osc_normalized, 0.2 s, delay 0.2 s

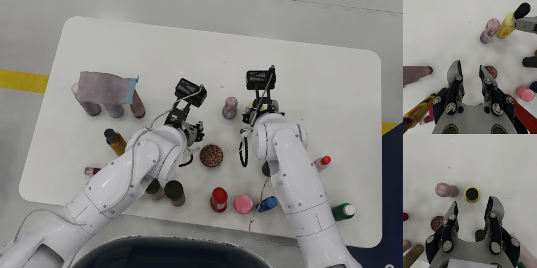R 582 -143 112, 58 6 -81, 10 -99 0, 59. L 535 27 131, 58 -28 -77, -42 -91 0, 34. Camera 207 -14 1067, 30 2 -95, 6 -100 0

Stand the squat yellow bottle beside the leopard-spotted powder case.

[0.092, 0.011, -0.127, 0.000, 0.000, 0.000, -0.03, 0.000, 0.000, 0.000, 0.000, 0.000, 0.000, 0.39]
